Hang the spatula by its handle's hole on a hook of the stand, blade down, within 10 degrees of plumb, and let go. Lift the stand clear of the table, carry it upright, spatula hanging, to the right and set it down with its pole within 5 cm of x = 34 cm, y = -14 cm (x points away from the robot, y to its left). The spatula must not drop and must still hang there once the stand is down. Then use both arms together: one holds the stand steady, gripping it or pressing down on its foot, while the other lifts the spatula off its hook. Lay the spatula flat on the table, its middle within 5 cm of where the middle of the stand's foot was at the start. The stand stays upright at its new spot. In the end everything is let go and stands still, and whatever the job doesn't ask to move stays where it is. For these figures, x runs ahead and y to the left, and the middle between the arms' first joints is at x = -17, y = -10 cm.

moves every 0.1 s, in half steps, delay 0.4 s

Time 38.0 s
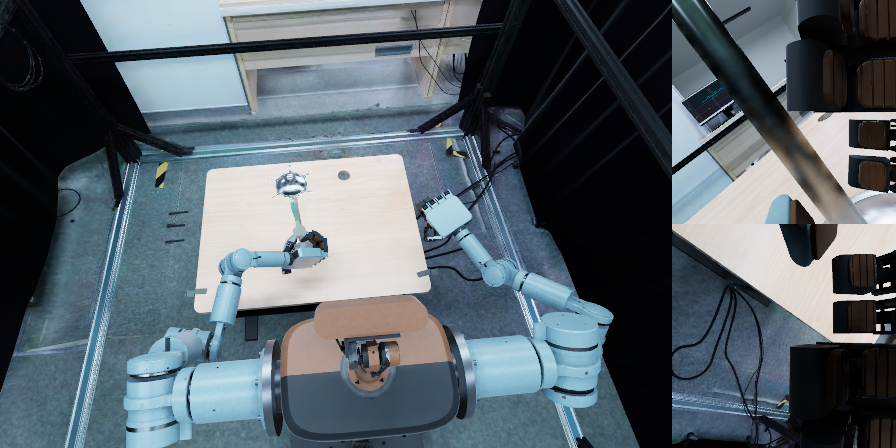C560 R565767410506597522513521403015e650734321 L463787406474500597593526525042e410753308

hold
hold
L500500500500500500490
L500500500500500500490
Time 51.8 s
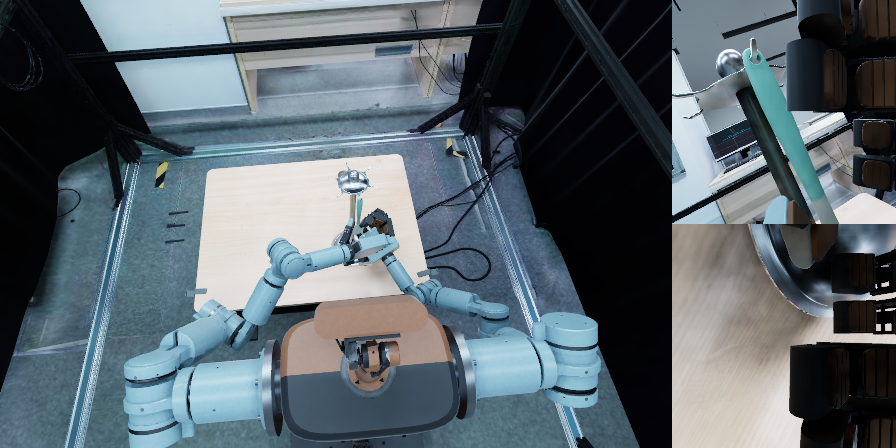C560 R517803407505597522512522403014e596750326 L511733393468488594595500532048e430745314

L497478514501490496492
L498480510501492499493
L499486507501494499500
L500492506501496499500
L500498503500498500489
L500498500500500500489
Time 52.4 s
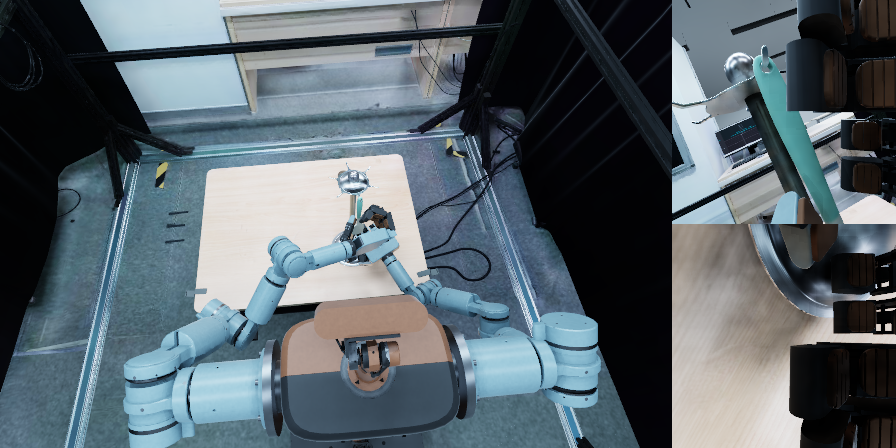C560 R517803407505597522512522403014e596750326 L510730395462488592593498538029e433744314

hold
hold
hold
hold
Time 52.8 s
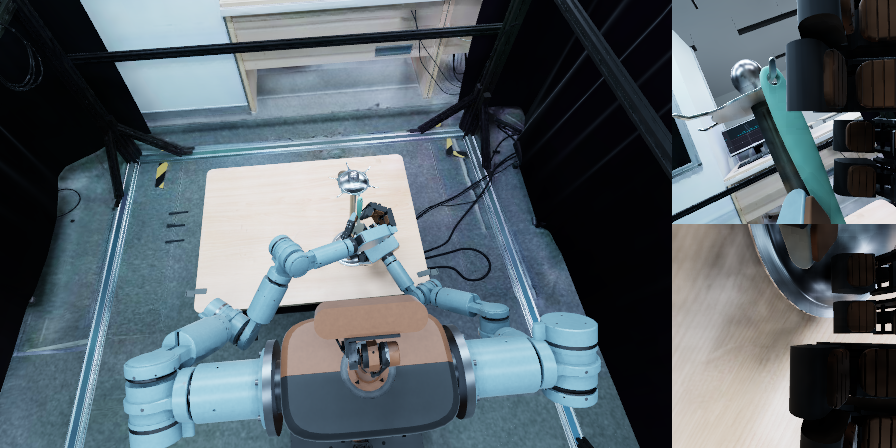C560 R517803407505597522512522403014e596750326 L510728396460488591592498540020e434743314

hold
L500500500500500500492
L500500500500500500492
hold
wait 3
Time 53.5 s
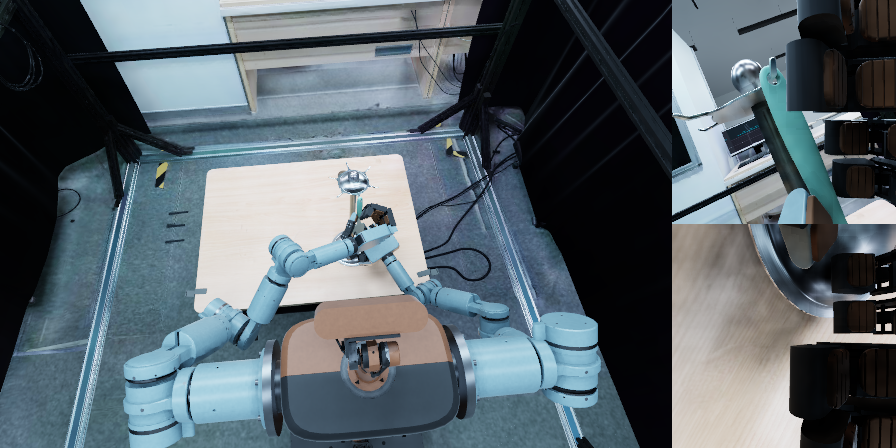C560 R517803407505597522512522403014e596750326 L510728396460488591592497540013e434743314

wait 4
L500500497499502501500
L500500494499506501500
L502500490500508500500
L504500487499508501500
L504500487500508503500
L503500486500506503500
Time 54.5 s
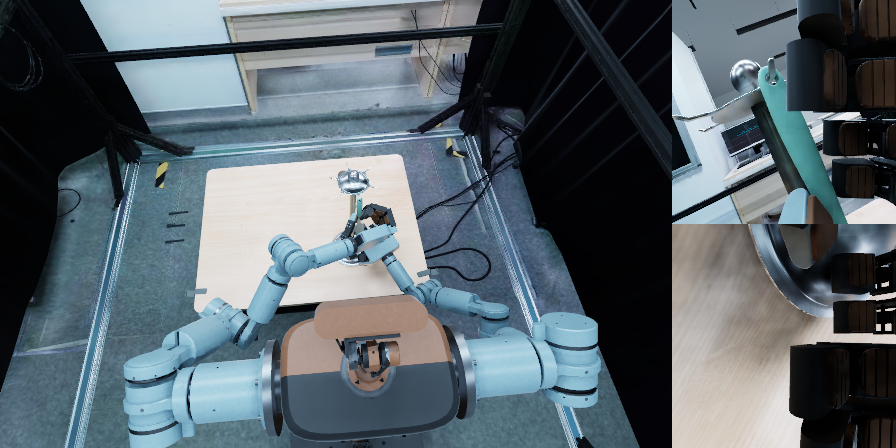C560 R517803407505597522512522403014e596750326 L510728396461488591592498539012e434743314

L502500487499506501500
L502496490500508500500
L503496489
L506498486
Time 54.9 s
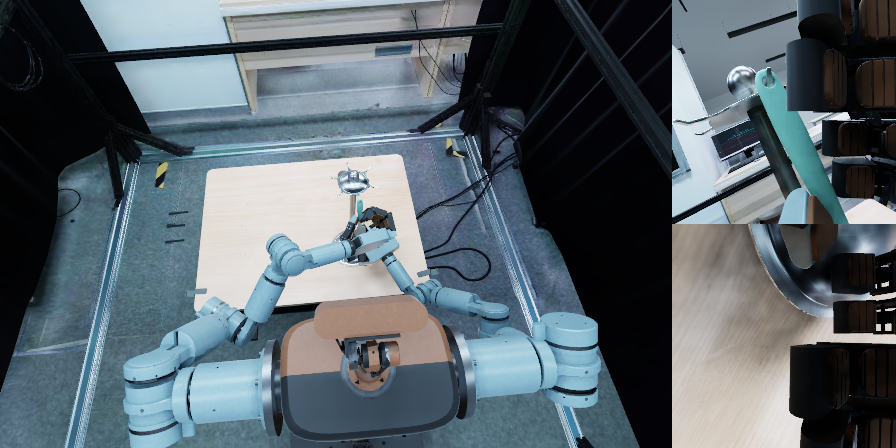C560 R517803407505597522512522403014e596750326 L511728393466488593594499534011e432743315

L506492483496500499500
L504486482490500498500
L510474468490502498500
L515466452489502497500
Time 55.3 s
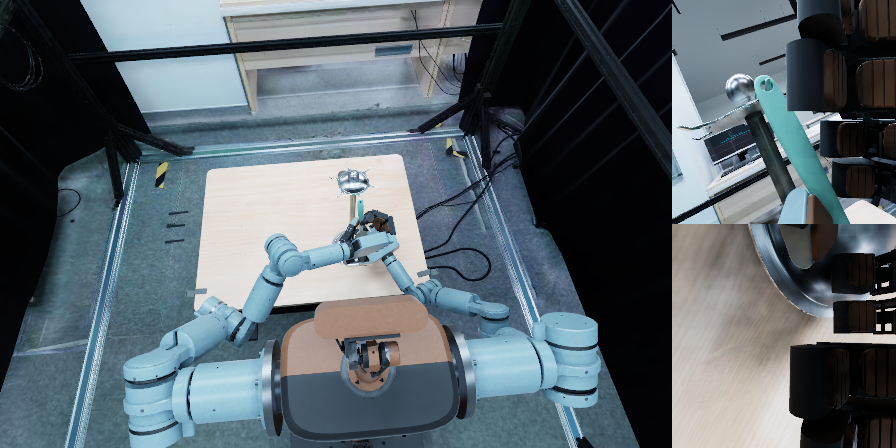C560 R517803407505597522512522403014e596750326 L511727391470488595595499530011e431743315

L510478470494500497500
L504492493
hold
hold
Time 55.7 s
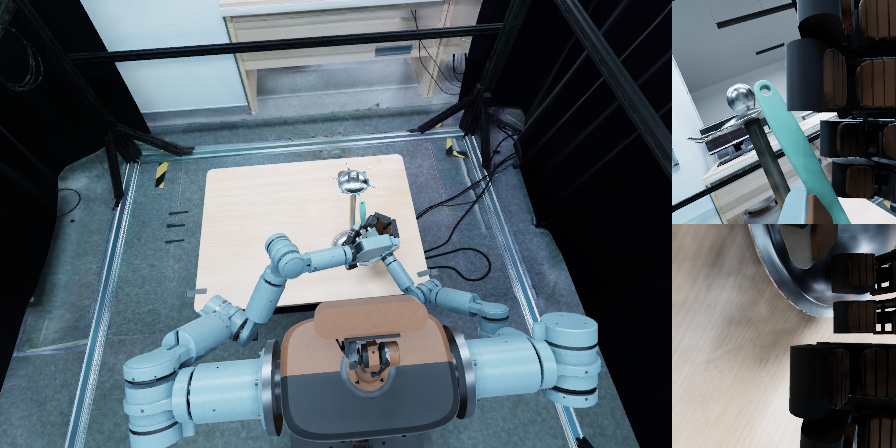C560 R517803407505597522512522403014e596750326 L513724384470496595595500530010e434742316

hold
L487506496496500499500e493504499
L455516483483494494500e482516493
L425528467473486490500e470528484
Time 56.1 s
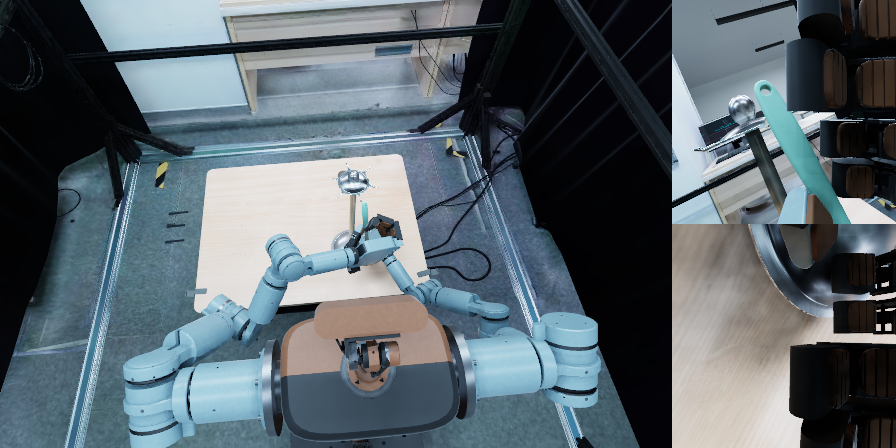C560 R517803407505597522512522403014e596750326 L514722382470497595595499530010e436741315

L413532457472484488500e465534478
L420534455475488491500e466530477
L449522468484492496500e479520484
L480508488494496500500e492506494
hold
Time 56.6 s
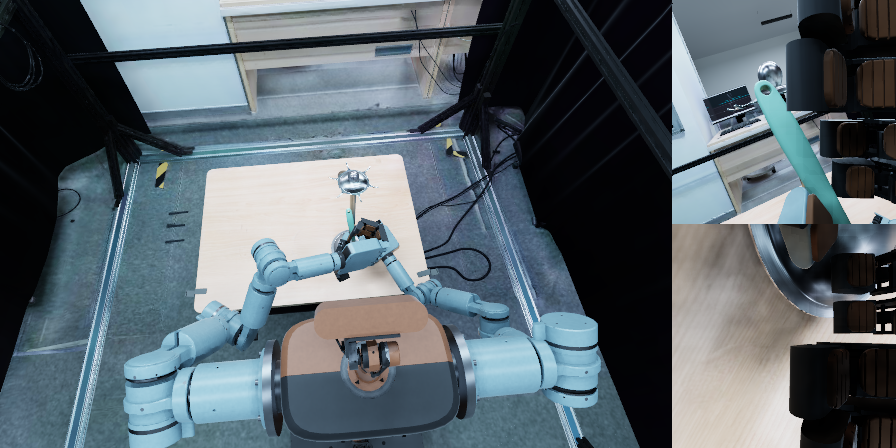C560 R517803407505597522512522403014e596750326 L502726377463513592593499537010e432744313

hold
hold
hold
L499504504e499502499
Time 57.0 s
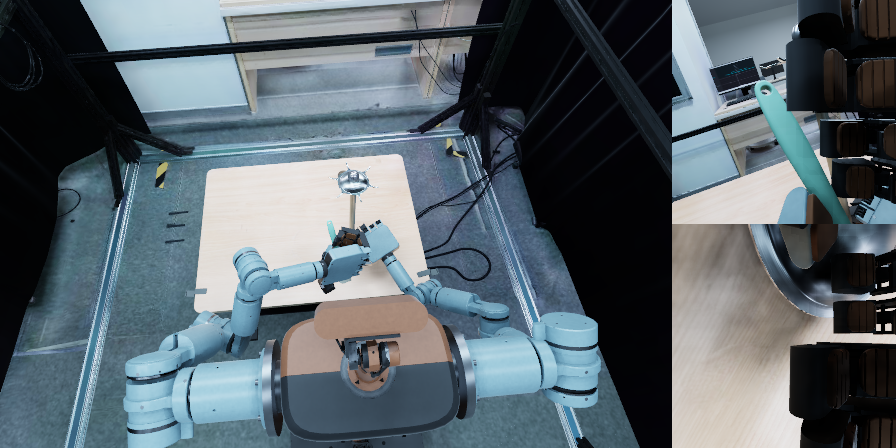C560 R517803407505597522512522403014e596750326 L494730371459524588591500542010e428748310

L496516518494496497500e497502500
L493532535486492494500e496502501
L485546548479490493500e497500503
L477558559472488488500e497500503
L470572569469484486500e494502503
L461582572466478483500e493502501
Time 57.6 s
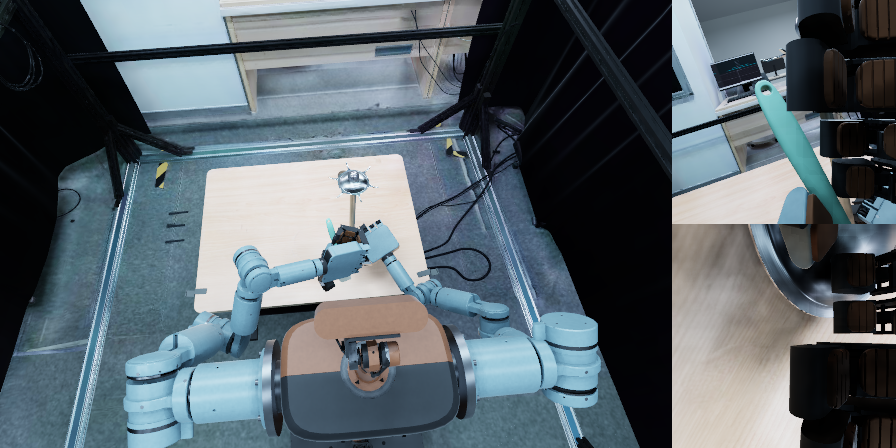C560 R517803407505597522512522403014e596750326 L493732374458527586590500544010e428748310

L451592570463474480500e491502503
L444600566462472476500e491504503
L436608557462470476500e491504503
L430612549462468476500e489502503
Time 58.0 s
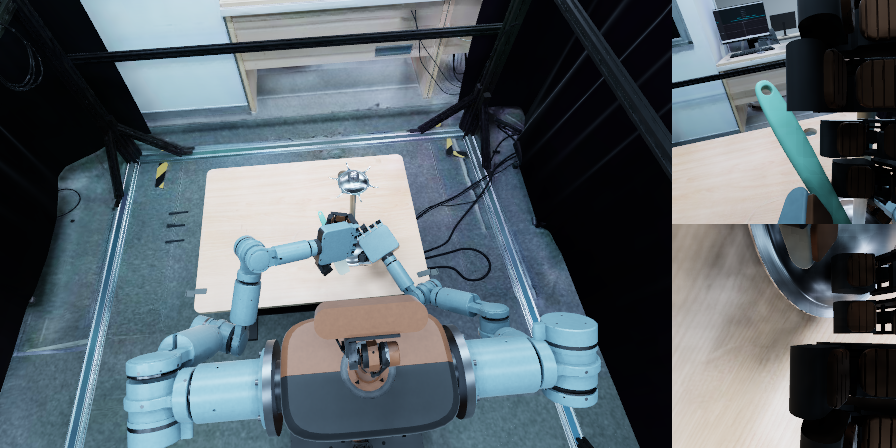C560 R517803407505597522512522403014e596750326 L488744386453546576586502552010e427749311

L430610537463466477500e490502504
L432604528466466477500e489502503
L438598516471468478500e490502501
L445588507472470483500e492502500
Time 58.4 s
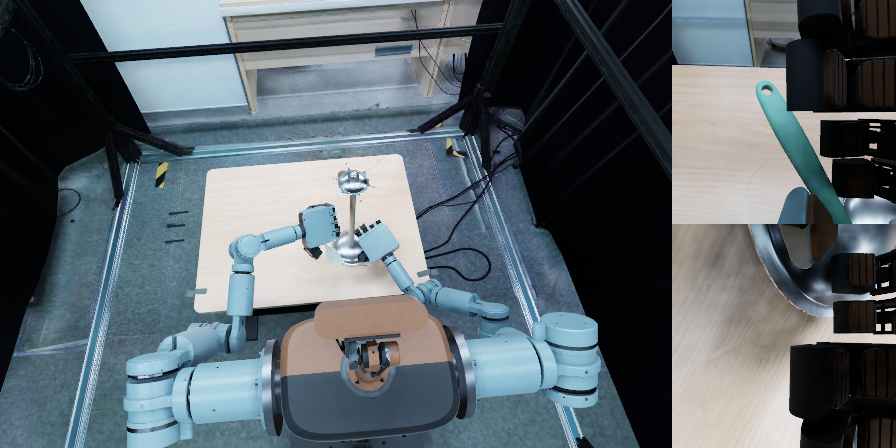C560 R517803407505597522512522403014e596750326 L474769402451575544571505570011e425749312

L458572500478476486500e493502501
L469550497485482490500e494502500
L483530497492490494500e497502500
L494510500e500500500
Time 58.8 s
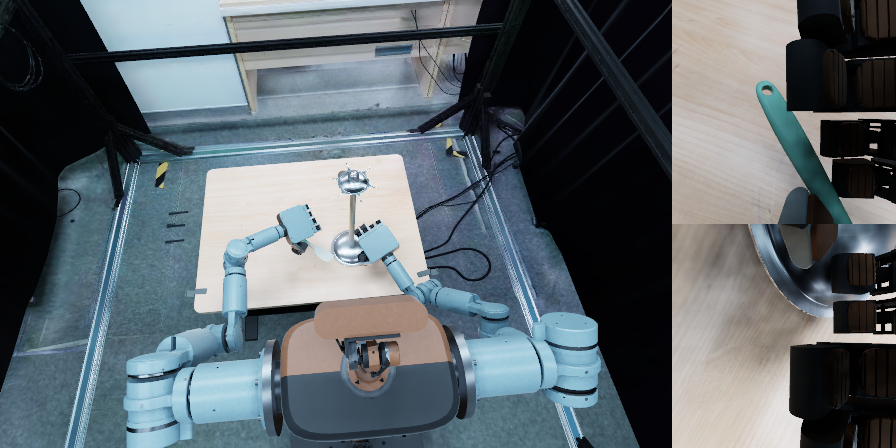C560 R517803407505597522512522403014e596750326 L460791408458590512553514584011e423750312

hold
hold
hold
hold
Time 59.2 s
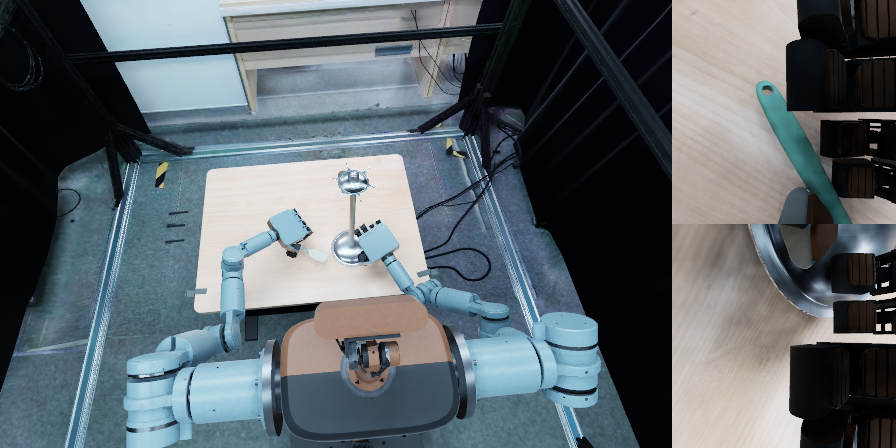C560 R517803407505597522512522403014e596750326 L454801408463593498544519588011e422750312

L500502500
L500504500
L500504500
L500504500
L500506500
L500506500
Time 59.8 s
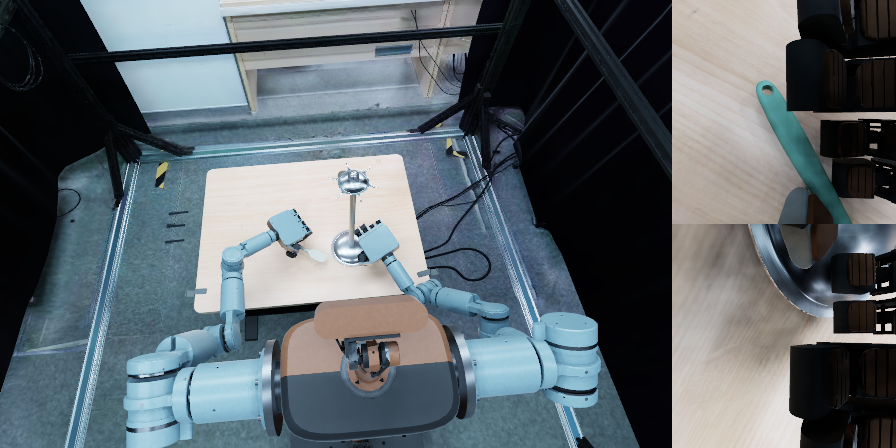C560 R517803407505597522512522403014e596750326 L454801408463593498544519588010e422750312

L500504500
L500504500
L500504500
L500504500
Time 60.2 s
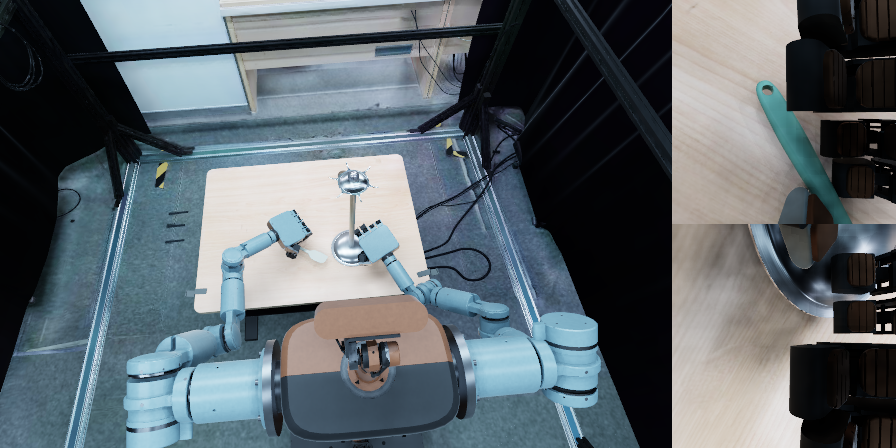C560 R517803407505597522512522403014e596750326 L454802407463593498544519588010e422750313

L500506500
L500506500
hold
hold
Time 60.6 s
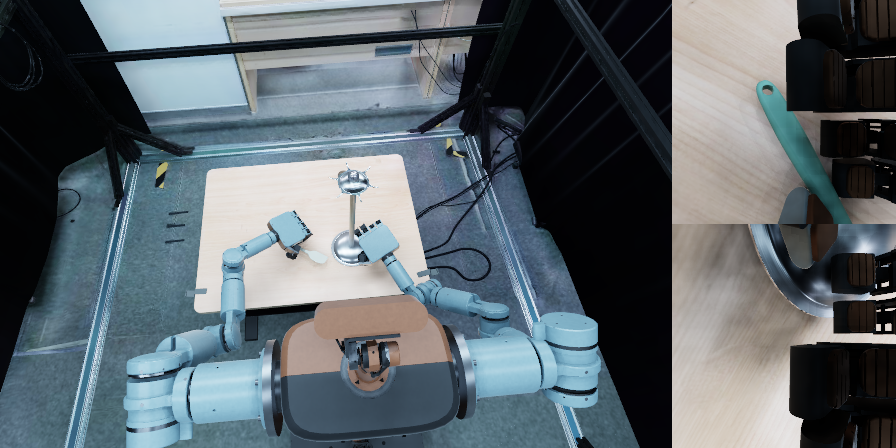C560 R517803407505597522512522403014e596750326 L454803407463593498544519588010e422750313

L500504500
L500504500
L500504500
hold
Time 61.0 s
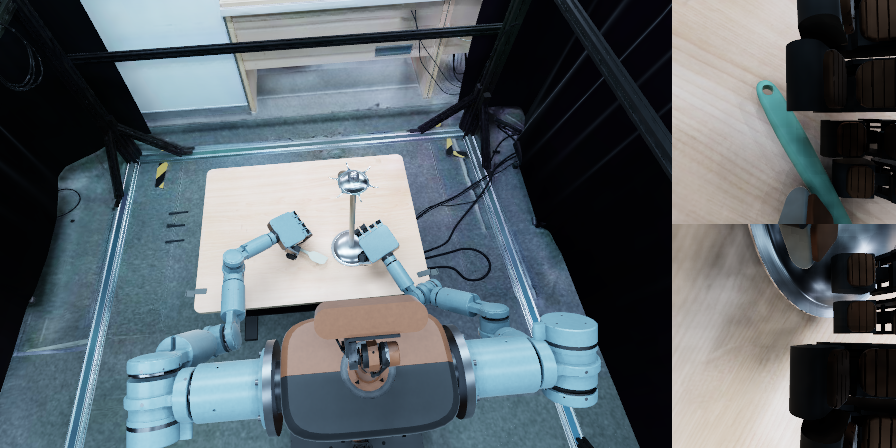C560 R517803407505597522512522403014e596750326 L454804407463593498544519588010e422750313

L501504501
R500500500 L500500500
L500500500
R500500500
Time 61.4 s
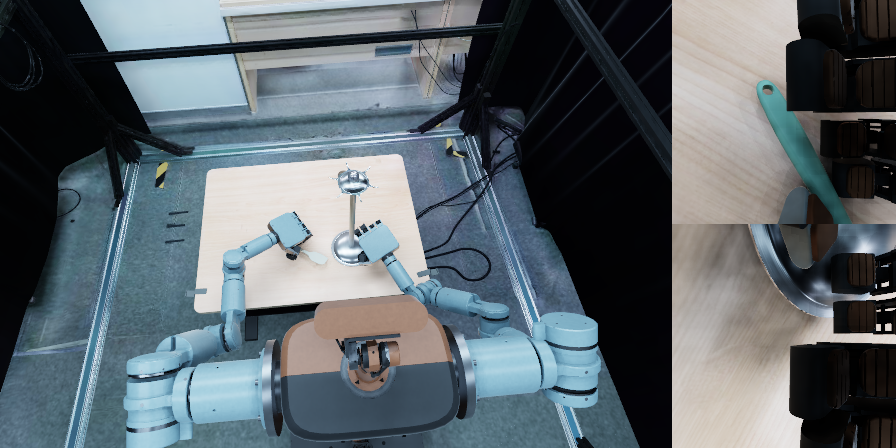C560 R517803407505597522512522403014e596750326 L454805407463593498544519588010e422750313

hold
R504496499 L500498500500500500510
R507492499 L500494500500500500510
R511488500 L500492500500500500514
